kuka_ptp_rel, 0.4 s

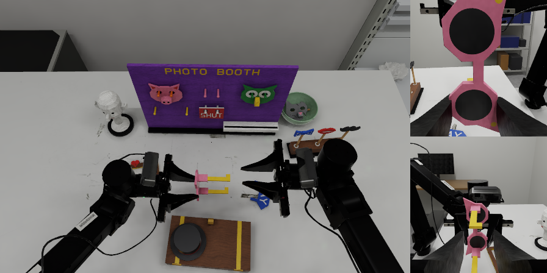R joints 15 72 64 -2 -76 -7, 238 -81 321, 2 100 0, 100 -2 0, 29. L joints -24 74 43 35 68 0, 238 33 240, -5 -100 0, -100 5 0, 38. Camera 5 0 908, 49 1 -87, 1 -100 -1

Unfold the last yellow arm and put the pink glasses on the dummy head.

R: PTP_REL {A1 0.04, A2 -0.24, A3 -0.43, A4 0.84, A5 0.26, A6 0.53}
R: GRIP(29.7)
L: PTP_REL {A1 6.91, A2 -4.15, A3 -5.03, A4 1.98, A5 -4.84, A6 -12.93}
L: GRIP(0.0)
